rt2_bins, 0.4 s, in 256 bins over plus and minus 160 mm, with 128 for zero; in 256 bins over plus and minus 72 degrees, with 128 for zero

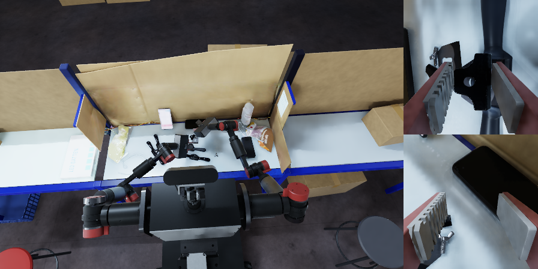R 605 -19 68, 47 49 -74, 73 -68 1, 41. L 487 30 41, 39 -48 -79, -83 18 -52, 30. Camera -181 -31 1321, 50 -1 -86, -6 -100 -2

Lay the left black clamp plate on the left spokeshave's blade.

0 128 128 128 128 128 128 110 126 131 121 128 128 126 166
